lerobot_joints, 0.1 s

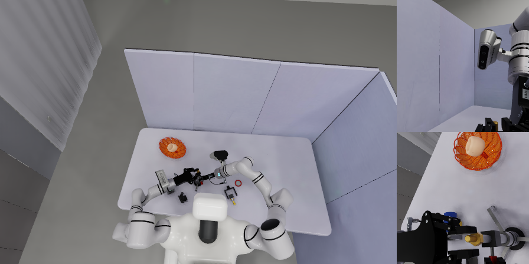R joints 42 107 -108 -84 -112 -76 202, 314 29 136, 0 60 -80, 36 -74 -56, 10. L joints 0 -112 100 62 50 67 -58, 340 51 190, 49 -87 1, -87 -49 0, 18. Camera -119 42 1399, 50 1 -86, 6 -100 2
{"right_j1.pos": 42.1, "right_j2.pos": 107.0, "right_j3.pos": -107.6, "right_j4.pos": -84.1, "right_j5.pos": -111.6, "right_j6.pos": -76.0, "right_j7.pos": 201.5, "right_grip.pos": 16, "left_j1.pos": -0.1, "left_j2.pos": -111.9, "left_j3.pos": 100.1, "left_j4.pos": 62.0, "left_j5.pos": 49.7, "left_j6.pos": 67.5, "left_j7.pos": -57.6, "left_grip.pos": 28}

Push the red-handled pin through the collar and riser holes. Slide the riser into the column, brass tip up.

{"right_j1.pos": 43.0, "right_j2.pos": 107.2, "right_j3.pos": -107.4, "right_j4.pos": -82.7, "right_j5.pos": -111.3, "right_j6.pos": -75.9, "right_j7.pos": 200.9, "right_grip.pos": 0, "left_j1.pos": 0.3, "left_j2.pos": -112.0, "left_j3.pos": 100.1, "left_j4.pos": 62.6, "left_j5.pos": 49.6, "left_j6.pos": 67.1, "left_j7.pos": -57.7, "left_grip.pos": 35}
